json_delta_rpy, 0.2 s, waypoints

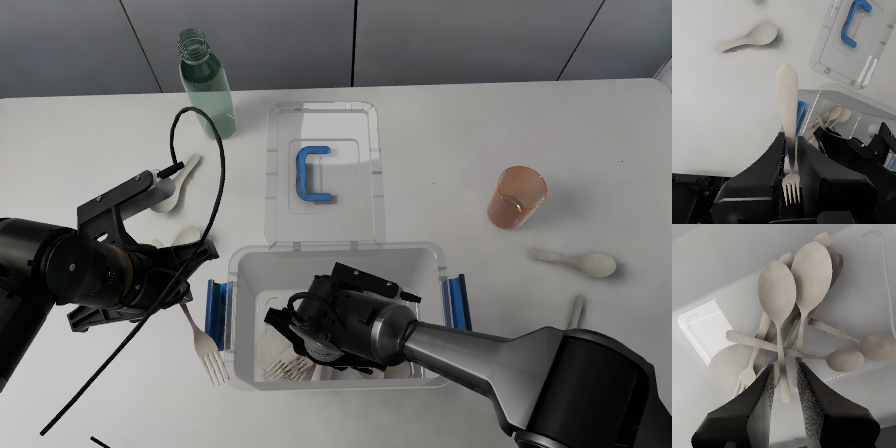R 205 15 44, 4 1 -100, -41 -91 -3, 21. L 240 183 214, 16 -21 -96, 38 -89 26, 9. Camera 45 10 834, 40 -2 -92, -5 -100 0

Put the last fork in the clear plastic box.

{"right": {"position": {"x": 1.3, "y": 0.9, "z": 3.8}, "rotation": {"roll": 0.2, "pitch": -0.3, "yaw": 0.1}, "grip": 0.24}, "left": {"position": {"x": -0.1, "y": -0.1, "z": 0.0}, "rotation": {"roll": 0.0, "pitch": -0.1, "yaw": 0.0}, "grip": 0.00}}
